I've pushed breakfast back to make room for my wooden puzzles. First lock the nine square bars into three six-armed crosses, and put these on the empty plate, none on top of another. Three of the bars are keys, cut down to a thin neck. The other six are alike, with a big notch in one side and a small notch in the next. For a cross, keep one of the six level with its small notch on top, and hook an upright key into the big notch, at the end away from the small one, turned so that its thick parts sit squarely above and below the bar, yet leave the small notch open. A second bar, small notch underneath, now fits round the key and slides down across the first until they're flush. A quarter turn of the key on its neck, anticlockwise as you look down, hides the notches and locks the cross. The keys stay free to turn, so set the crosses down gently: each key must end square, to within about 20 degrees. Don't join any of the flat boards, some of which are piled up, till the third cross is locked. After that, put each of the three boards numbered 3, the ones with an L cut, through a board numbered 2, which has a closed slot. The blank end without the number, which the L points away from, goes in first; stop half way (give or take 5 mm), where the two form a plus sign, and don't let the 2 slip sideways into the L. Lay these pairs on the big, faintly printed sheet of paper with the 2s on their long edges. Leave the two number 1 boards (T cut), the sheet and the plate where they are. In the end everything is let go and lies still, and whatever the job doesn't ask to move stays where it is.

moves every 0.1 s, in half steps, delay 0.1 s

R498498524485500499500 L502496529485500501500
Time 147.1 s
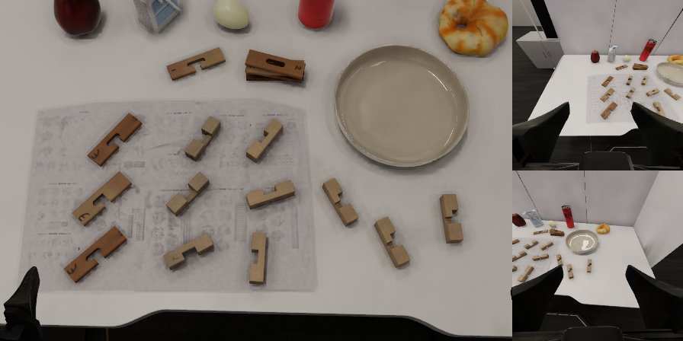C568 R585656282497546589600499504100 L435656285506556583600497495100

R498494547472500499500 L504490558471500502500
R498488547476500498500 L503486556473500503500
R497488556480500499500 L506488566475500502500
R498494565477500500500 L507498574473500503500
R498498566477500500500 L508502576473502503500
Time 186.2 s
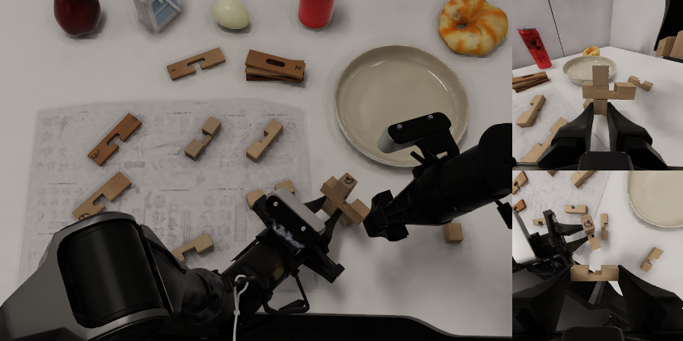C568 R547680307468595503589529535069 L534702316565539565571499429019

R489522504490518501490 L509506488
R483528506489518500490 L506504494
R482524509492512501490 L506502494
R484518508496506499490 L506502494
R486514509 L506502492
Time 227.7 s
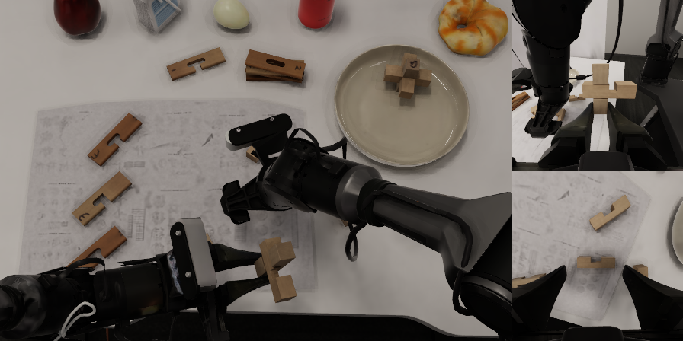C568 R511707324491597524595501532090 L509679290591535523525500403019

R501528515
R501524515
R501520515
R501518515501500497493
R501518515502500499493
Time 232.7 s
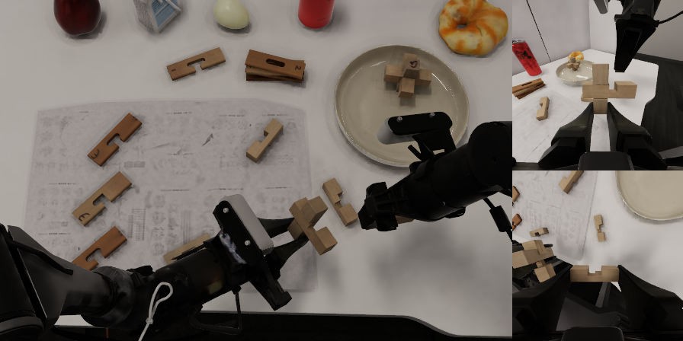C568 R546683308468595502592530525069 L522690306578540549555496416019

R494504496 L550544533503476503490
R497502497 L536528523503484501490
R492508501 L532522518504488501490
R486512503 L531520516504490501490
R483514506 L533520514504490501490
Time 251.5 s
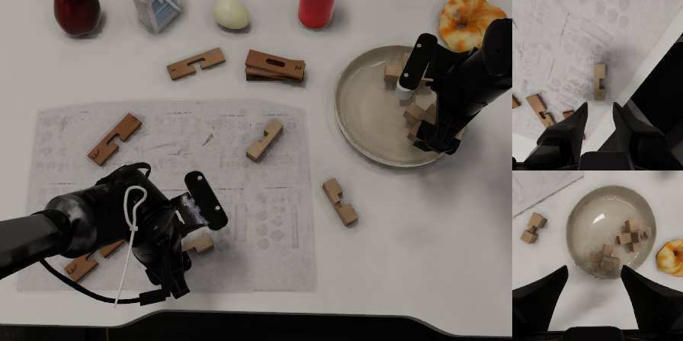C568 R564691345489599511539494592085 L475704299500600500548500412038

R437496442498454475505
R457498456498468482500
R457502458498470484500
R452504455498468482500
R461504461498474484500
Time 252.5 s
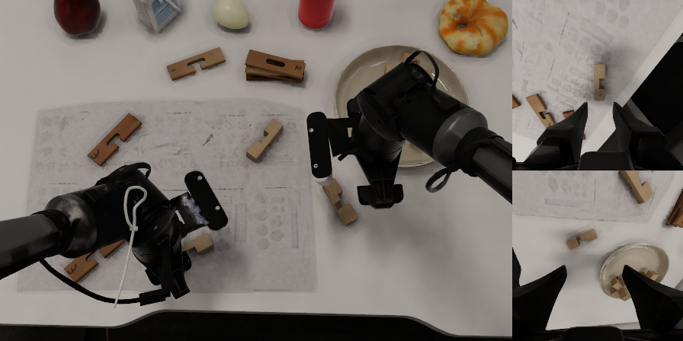C568 R542693329505599509493491599089 L475704299500600500548500412038

R473524471498474482500
R476524475498474482500
R482522479498474482500
R485522482498476484500
R489518487499478485500
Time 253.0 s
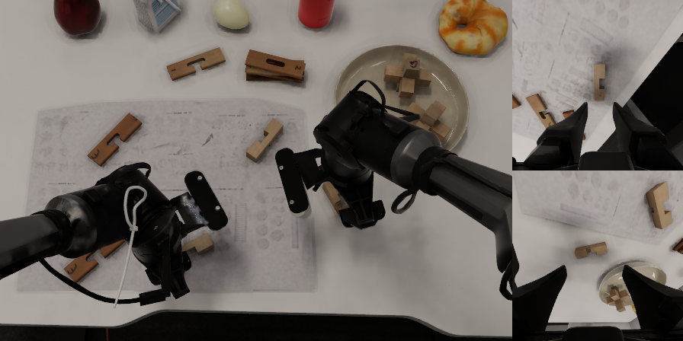C568 R535699323514599510473494596089 L475704299500600500548500412038

R495516491500480487500
R498514494500480487500
R501516497498480488500
R501518497498480488500
R499518498500480487500
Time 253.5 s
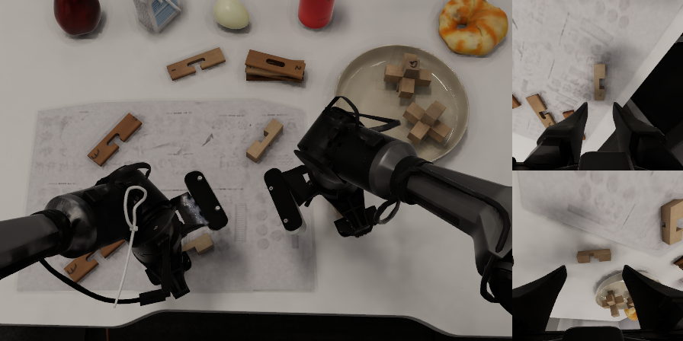C568 R535702322519598510462498593089 L475704299500600500548500412038

R499512498500482489500
R500506500502488493500
R500502500501492496500
R500502500501494496500
R500502500501494496500
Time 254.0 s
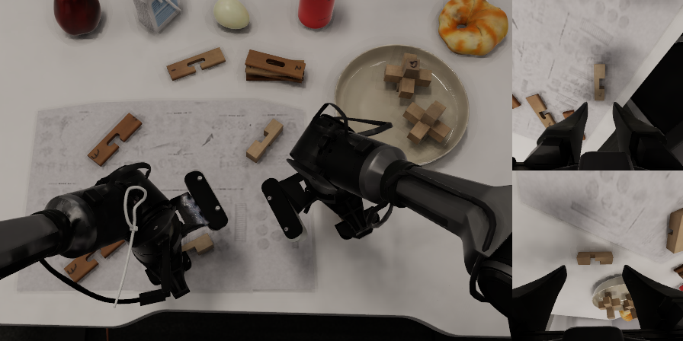C568 R534703322521597511457499590089 L475704299500600500548500412038

hold
hold
hold
hold
hold
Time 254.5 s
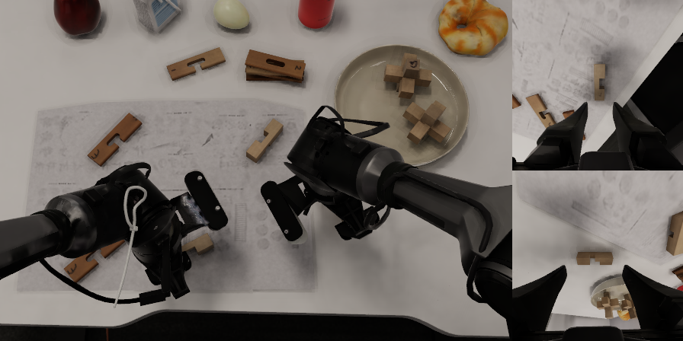C568 R534704322523597512455499589089 L475704299500600500548500412038

R505514502500502500500 L498516501
R506526504500504500500 L498530501
R506528504 L498532501
R506530504 L497532499
R508526506 L495528498
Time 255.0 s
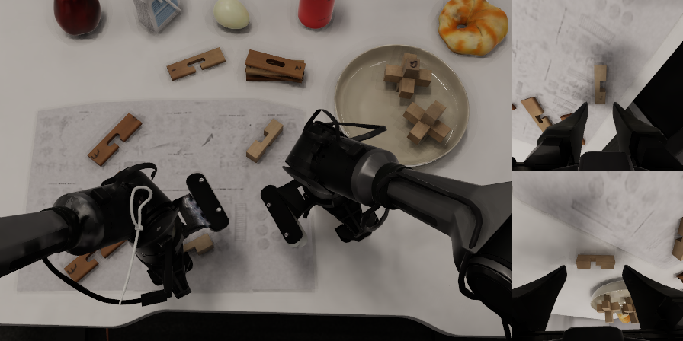C568 R535707322524597511454501589089 L475708300500600499548500412038

R508524506 L494526496
R508522506 L496524495
R508518506 L496520495
R508516504500506500494 L497520497500500500495
R508518504500506500494 L496520495500498500494
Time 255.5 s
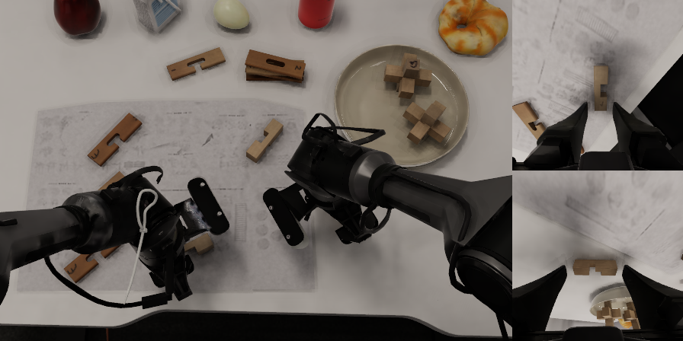C568 R535711322523597511454501589088 L475712300500600500548500412037

R508516504 L496520495
R506512504 L494514496
R506506504 L494508496
R505504502 L494506496
R505502502 L495504493
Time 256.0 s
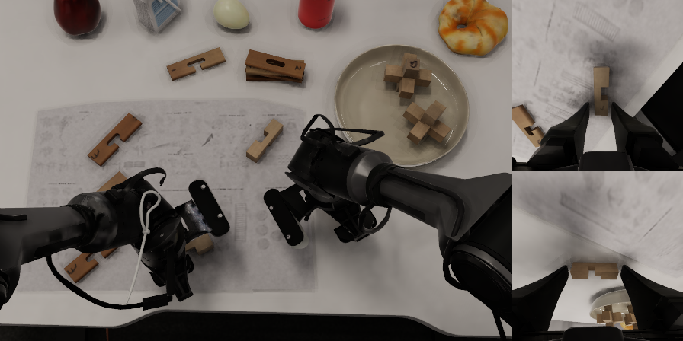C568 R536713323524597511455501589084 L475714300500600500547500412033

R505502502 L495504493
R504504501 L494504494
R504502501 L496504495
hold
hold
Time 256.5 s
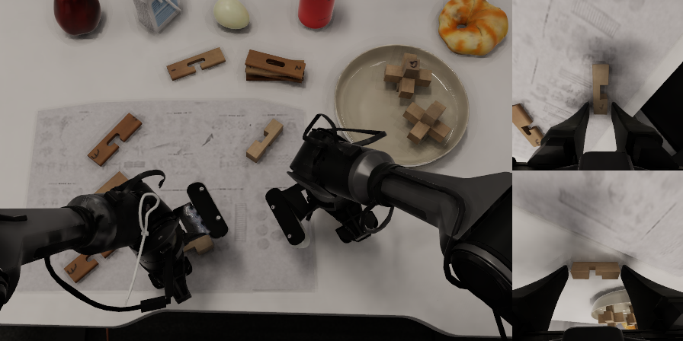C568 R537713323524596511456501590084 L474714300500600500548500412033

hold
hold
R500500500500500500473
R500500500500500500473
R500500500500500500487
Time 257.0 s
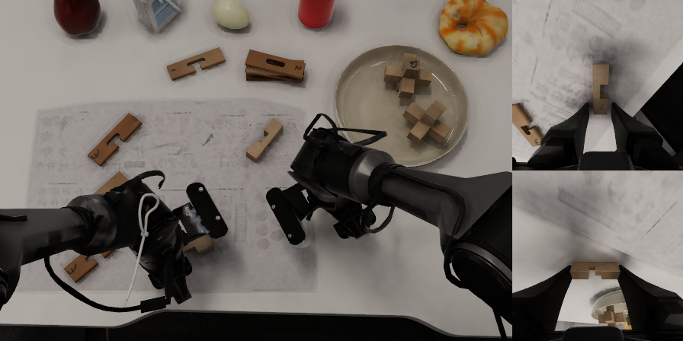C568 R537714323524596511456501590070 L474714300500600500548500412033

R500500500500500500489
R500500500500500500489
R500500500500500500489
R500498500 L500500500500500500475
R500496500 L500500500500500500475
R500486500 L498498501500500500489
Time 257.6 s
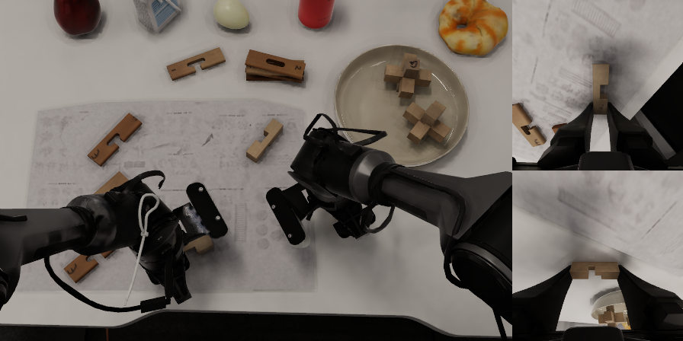C568 R537714323524596511456501590069 L474714300500600500548500412018

R498478501 L500496500500502500490
R505456485501506502490 L500488500500502500490
R516438469501512502490 L500478500500502500490
R536442451501528504490 L498460505505500496490
R549456440499540504490 L497442510510500492490
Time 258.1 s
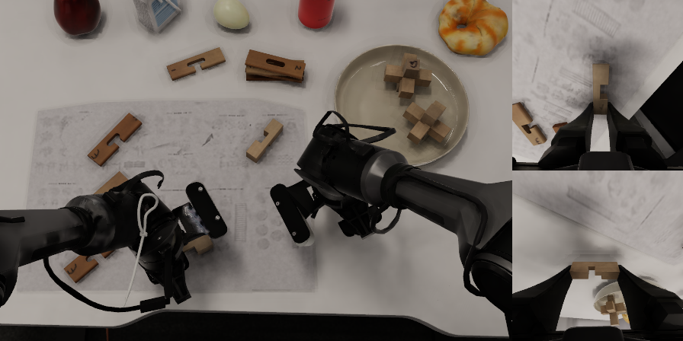C568 R539706320523597512461498592069 L474713300500600500548500412018

R536474453499532503490 L499454509510500492490
R536480457499534503490 L503470520519500487490
R538480459501540504490 L507482531527502482490
R544480457502548506490 L528486547536506475490
R545480459502550506490 L549486559540508469490
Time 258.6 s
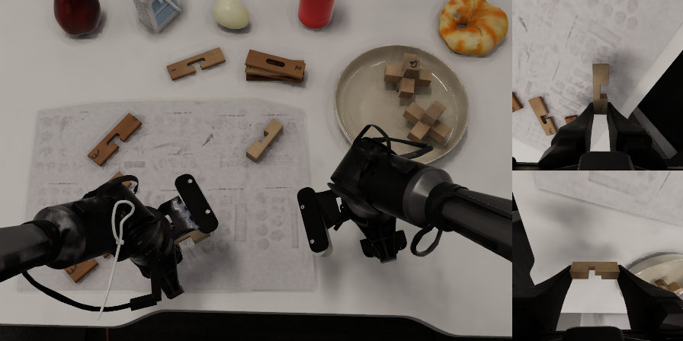C568 R547702312523597508483496598069 L474707303507599511548506412018

R540482462502550506490 L568486559537510466490
R537484466502550506490 L579486555533514463490
R523488475501536504490 L560492536522510473490
R522490477501534504490 L563494528519512476490
R523490475501536504490 L573494527516514473490
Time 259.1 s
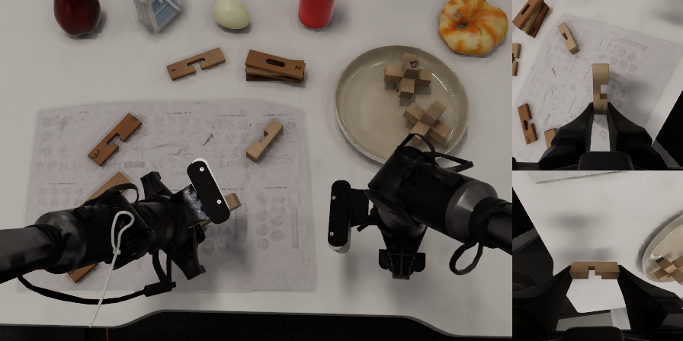C568 R555699306522597504515493599069 L487706313530590532544516412018

R520492478501532504490 L567494521513514476490
R520492478501534504490 L579488519513516472490
R520492478502536506490 L591484518511518466490
R517492481501532504490 L584484517510516469490
R515492484502534506490 L589482513510518469490
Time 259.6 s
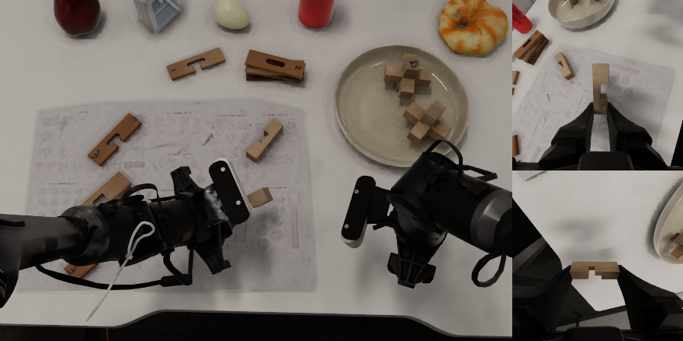C568 R559698303521598501536491593069 L498707316546582534539516409018

R515492484504536505490 L594482509509520467490
R514492485501532504490 L585482506508516469490
R514492485501534504490 L587482501506518468490
R515492482502538506490 L595482498504520464490
R513494483501532504490 L582482496504518469490
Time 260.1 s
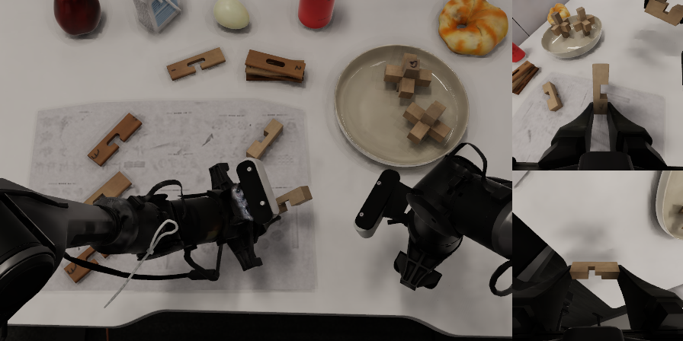C568 R563696300519598499558490581069 L515707317566569530530512405018

R513494483501534504490 L584480491503520467490
R514494485504538505490 L591478489502520463490
R510494486503532503490 L577480490502516470490
R510494486503536503490 L580478486501520468490
R510494488504540505490 L587478482500522464490
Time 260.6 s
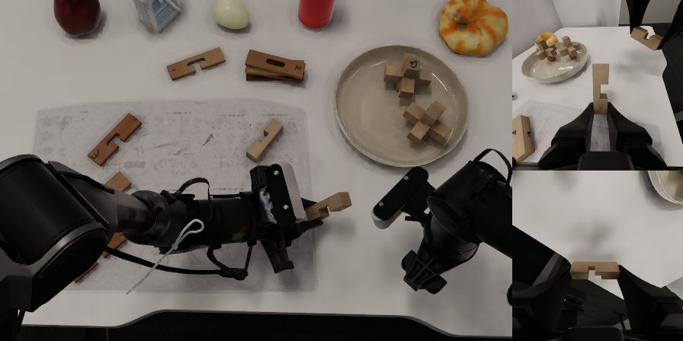C568 R567696298517599498575488565069 L529706315581555521521506402018

R507496489502532506490 L571480485500518470490
R507496489502534506490 L574478482499520467490
R509494488502538506490 L582478481497522463490
R510494488504546505490 L594474483498526458490
R509494488505550507490 L598470482501526455490
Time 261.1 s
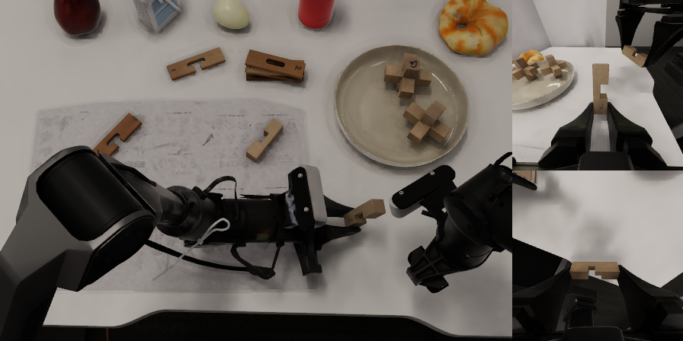C568 R569695296515599497588489546069 L543706312592538509510501400019

R509494488505550507490 L567472487501518468490
R509494488505550507490 L539476490501510480490
R507494491504550505490 L518480496500504489490
R506496492504550505490 L513482500502502493490
R504496494504550505490 L513484500502502495490
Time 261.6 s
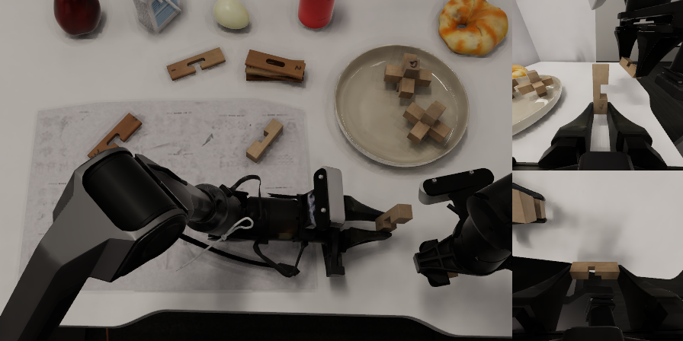C568 R572694294511599495599490513069 L552705310597524500501499400019

R504494494505550507490 L513484500502502495490
R503494497505550507490 L510488499
R503494497505550507490 L506492498
R502494499504550505490 L502494499
R500494500504550505490
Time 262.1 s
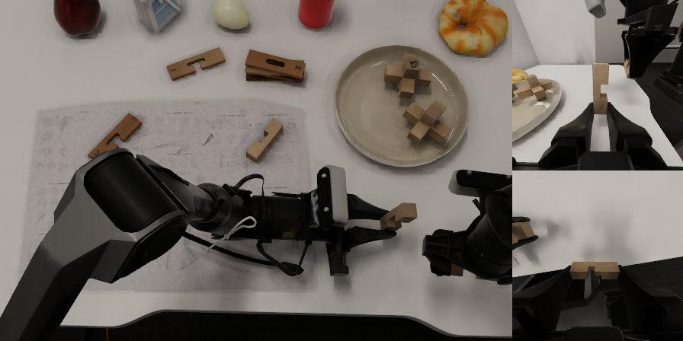C568 R574694293507600495597492479069 L553703310597522500500500400019

R501494502503550508490
R499494504503550508490
R499494504503550508490
R498492507505550507490
R497492510505550507490
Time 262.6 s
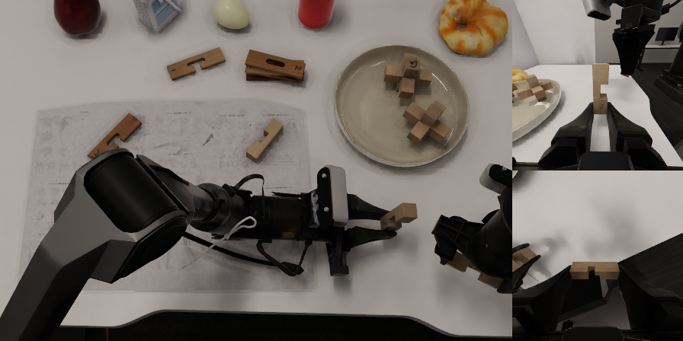C568 R575693293503600495584494447069 L553703310597522500500500400019

R496492512505550507490
R495490517505550507490
R494488519505550507490
R492488524505550507490
R491488529505550509490
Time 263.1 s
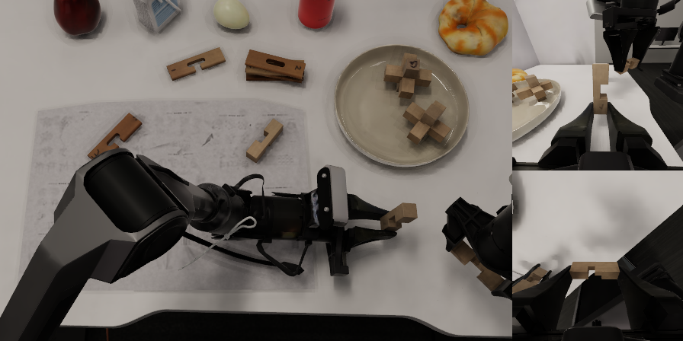C568 R576692294499600496558497419069 L553703310597522500500500400019

R488488532503550509490
R489490534503550508490
R484490540501550508490
R484490544501550508490
R475492554501548510490
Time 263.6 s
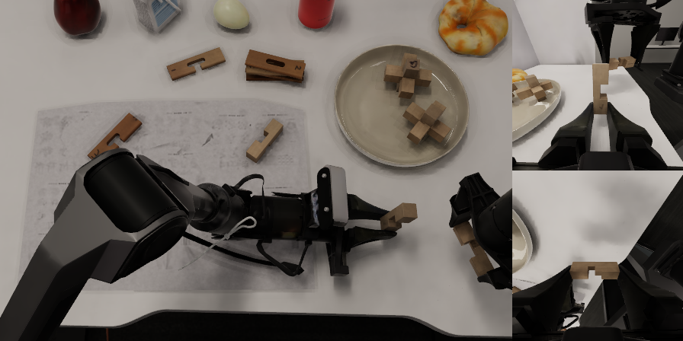C568 R574691300495600499531500405069 L553703310597522500500500400019

R469492562500548511490
R460500559500538511490
R454506548501526508490
R456510537500518506490
R460508531499512504490
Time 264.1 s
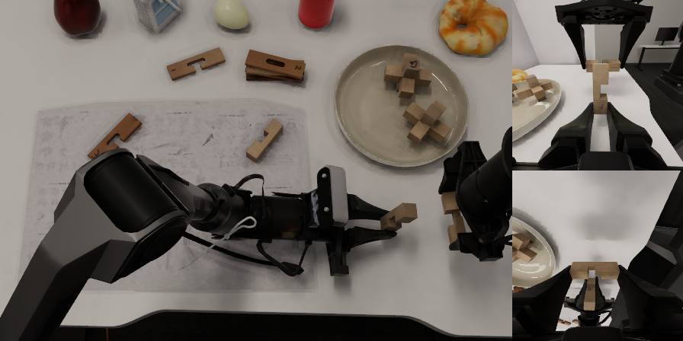C568 R568692310491600500503500400069 L553703310597522500500500400019

R465508521499508504490
R471508513
R473508508
R475508507
R474508505
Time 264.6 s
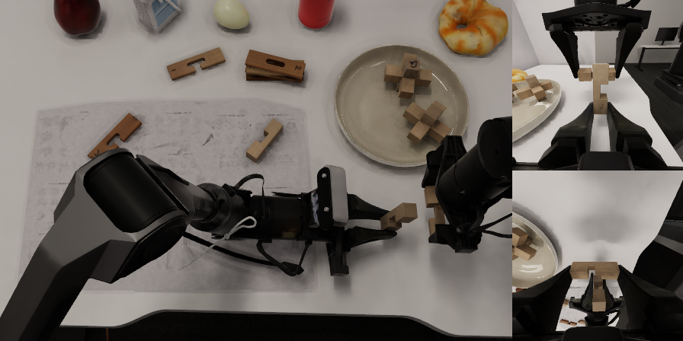C568 R564694312491600500499500400069 L553703310597522500500500400019

R474508505
R478506504
R484504503
R488500502
R490500501
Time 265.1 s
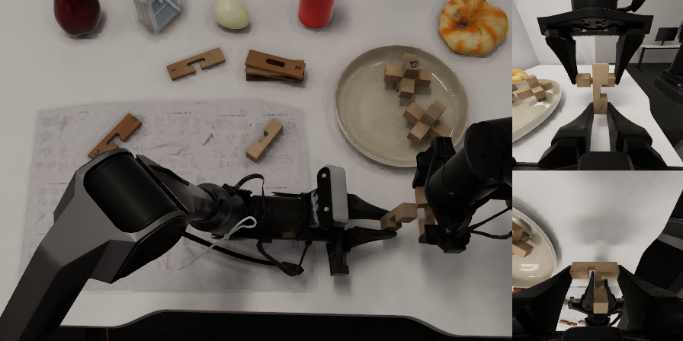C568 R562696313490600500499500400069 L553703310597522500500500400019

R490500501
R490500501
R492498503
R495498504
R497498503
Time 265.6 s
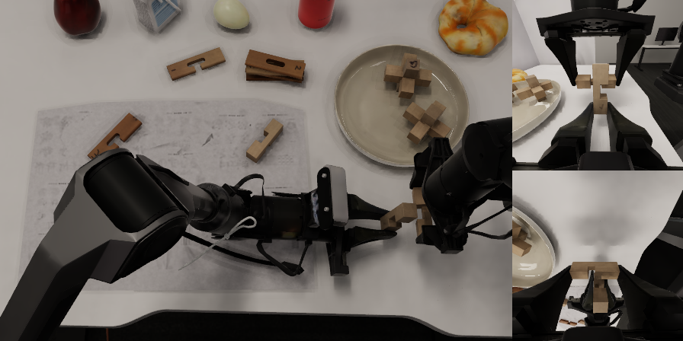C568 R561696313490599500499500400069 L553703310597522500500500400019

hold
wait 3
R489502500501500502490
R481504500501500504490
R475504501
R473504501
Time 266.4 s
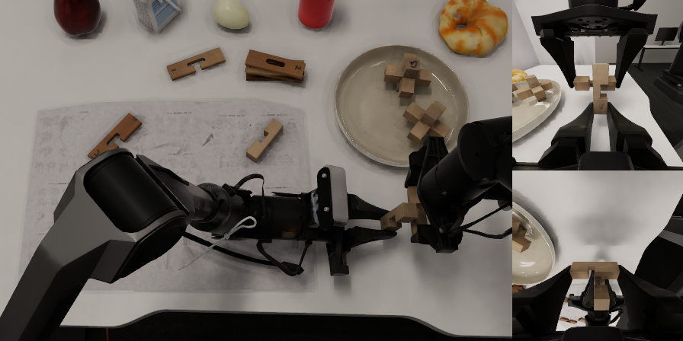C568 R558696313488599500500500400069 L553703310597522500500500400019

R479498501
R488492502
R493484505
R493476505
R495478504502500506490
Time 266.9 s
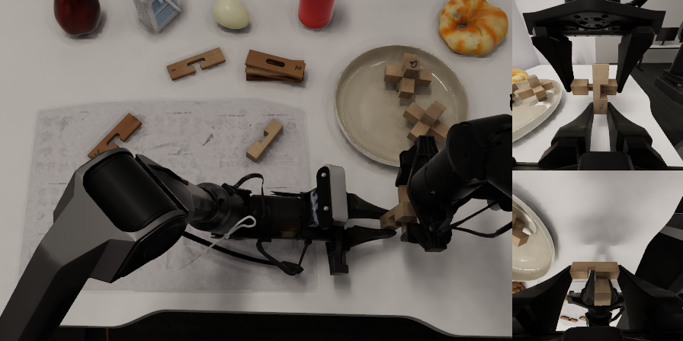C568 R556695313488599501499501400069 L553703310597522500500500400019

R497482503501502508490
R499486503501500521490
R496488499501500533490
R496490499503498544490 L501504497
R492492496502498548490 L501506497
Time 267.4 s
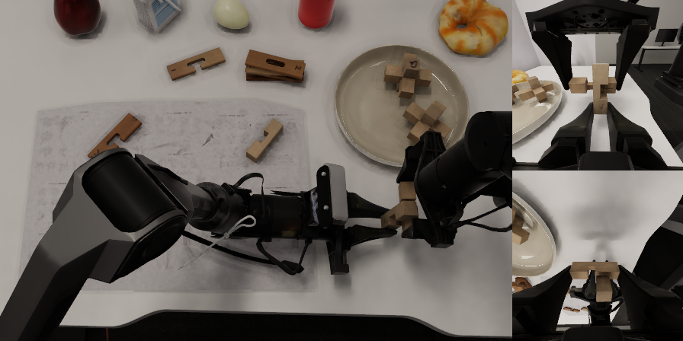C568 R556694314474596499498499400069 L553702310598521500500500400019

R491496493505498543490 L499506498
R492498490504498535490 L499508498
R490502491502498523490 L498508501
R490506489500498513490 L497508503
R480502490498498507490 L497506503
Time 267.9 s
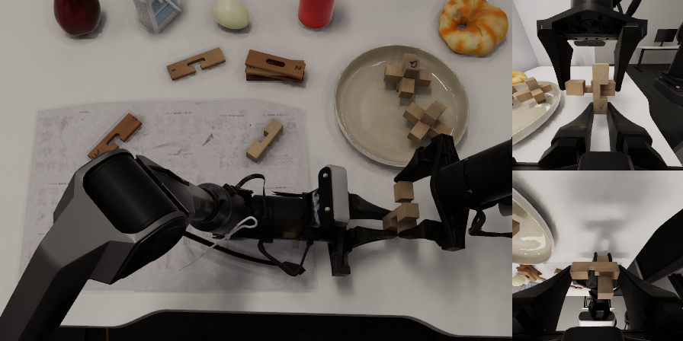C568 R554694314454589502498501400069 L553702310598521499499500400019

R471498491 L497506503
R472494493496500508490 L498504501
R472492493496500512490
R473492490496498506490 L501500496
R474492488496498499490 L502500495
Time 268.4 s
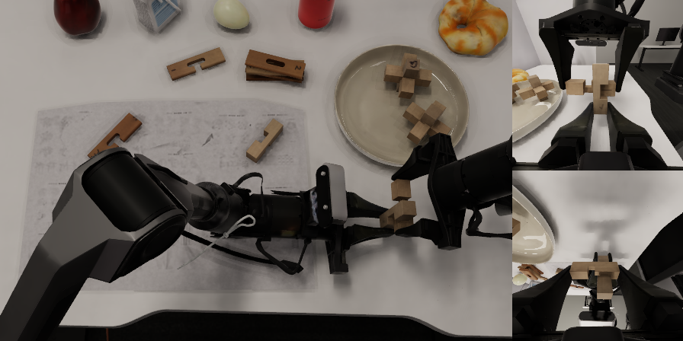C568 R554694315453588504497503400069 L553703311597522500500500400019

R475492496495498498490 L504500494
R479492501 L506498494
R479490501 L506498494
R482490504496498508490 L507498489
R487490507498498511490 L509498488
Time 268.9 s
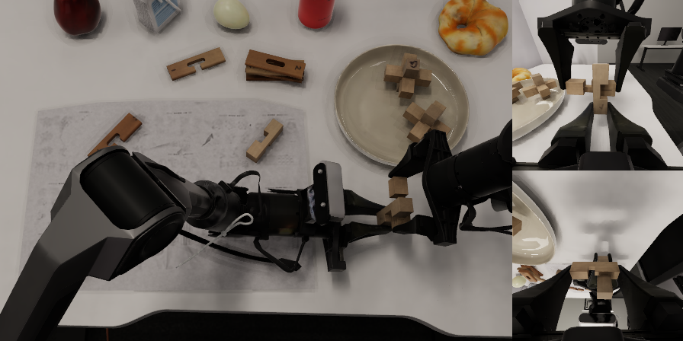C568 R553695316456590503497502400069 L552703312597523501502499400019

R487490505498498511490 L510498486
R486488503499498509490 L510498486
R484488502500500506490 L510498486
R485488499 L508496487
R488488496 L508498487
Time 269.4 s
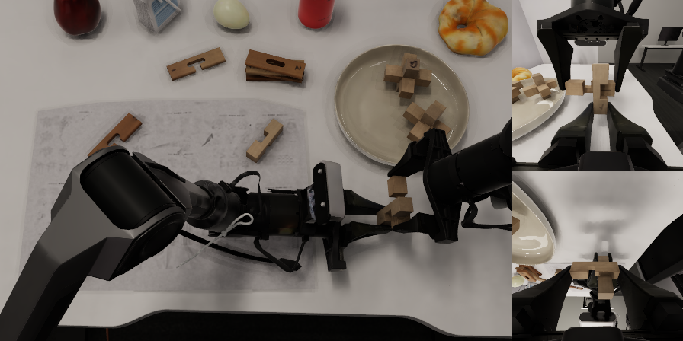C568 R553695316454589501498501400069 L552703312597523502502499400019

R488490496 L509498488
R486490497 L509496488
R486488497 L508496487
R486488497 L509496488
R486490497 L509498488
R486490497 L509496488
R486488497 L509496488
R486488497 L508498487
R494492494 L509496488
R499494492 L509496488
R503494490 L507496489
R506494492 L506496492
R507496491 L502494499
R509498488499500503490 L499496503
R502496489 L498496505
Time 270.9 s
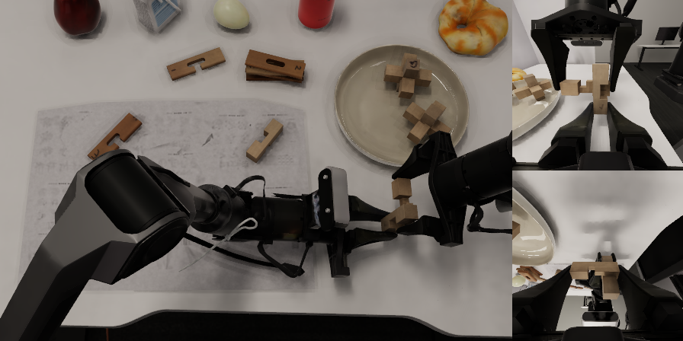C568 R554695315453588502498501400069 L553703309597523500500499400019

R499496490 L496496508
R499496490 L496496508
R499496490 L496496508
R499496490 L496496508
R499496490 L496498508
R499498490 L498498507
R499500492 L498500505
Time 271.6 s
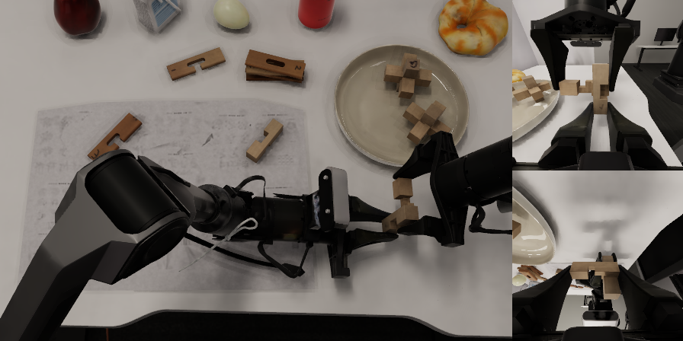C568 R554695315452588502498501400069 L553703309598522499499500400019

R500500494 L498502505
L498502505
hold
hold
hold
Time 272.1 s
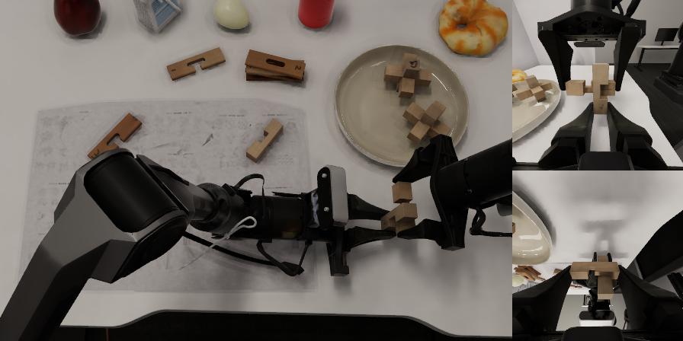C568 R554695314452588501498500400069 L553703310598522499500500400019

hold
R502502487
R501502474
R501502478
R500500494
R497500510503502497490
R495500515502502495490
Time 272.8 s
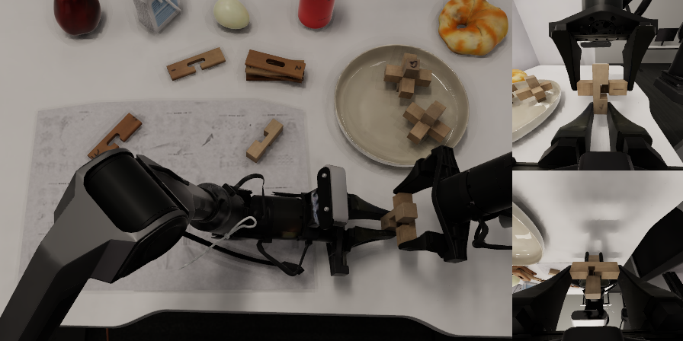C568 R554695310451587500499499400069 L553703310598522499500500400019

R486496515502502495490
R480494516504502494490
R482492515504502499490
R486490515504502505490
R490492514505500502490
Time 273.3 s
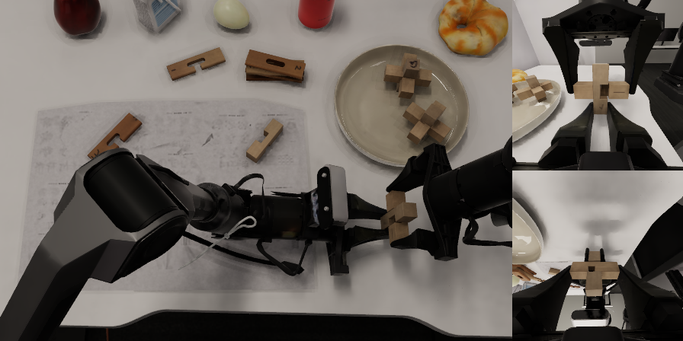C568 R552694310452588500497499400069 L553703310598522500500500400019

R490492512504498499490
R494494519502500495490
R495496527504500492490
R495496527504500494490 L501502496
R499498528504500499490 L502502493
